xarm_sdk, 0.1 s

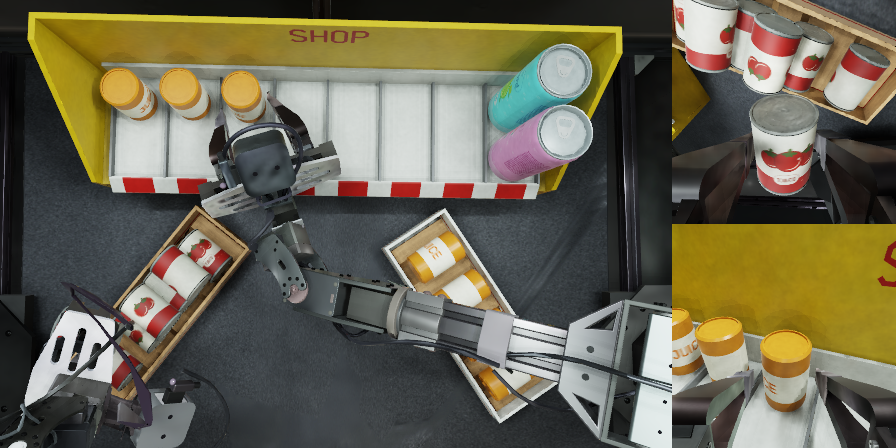R 307 83 133, 91 31 -27, 32 -95 0, 51. L 56 251 138, 29 23 -93, -92 34 -21, 40. Camera 149 -2 708, 5 -3 -100, 0 -100 3
right.set_servo_cartesian([307.2, 83.0, 133.0, 179.6, -74.3, 19.2])
right.set_gripper_position(808)
left.set_servo_cartesian([56.1, 251.0, 138.1, -167.5, 18.1, -106.3])
left.set_gripper_position(633)

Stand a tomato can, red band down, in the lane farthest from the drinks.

right.set_servo_cartesian([256.1, 67.5, 146.9, 171.0, -73.1, 28.2])
right.set_gripper_position(811)
left.set_servo_cartesian([96.3, 240.6, 150.6, -149.5, 11.4, -83.6])
left.set_gripper_position(450)
